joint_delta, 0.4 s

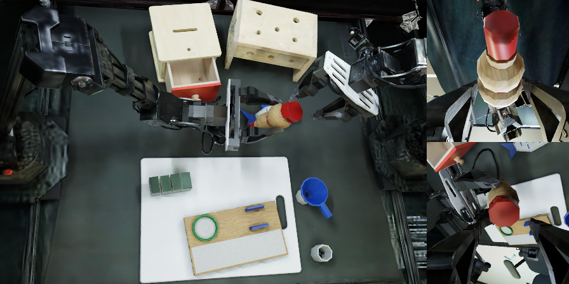R joints -7 -18 23 0 57 107, 36 -108 235, 5 44 -90, -39 -82 -42, 60. L joints 11 24 35 -164 65 -8, 40 -73 173, -8 -99 9, 100 -8 1, 52. Camera -252 200 863, 32 -18 -93, -6 -98 17

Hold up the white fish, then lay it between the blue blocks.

R508525471467546585495 L502450550541432514488
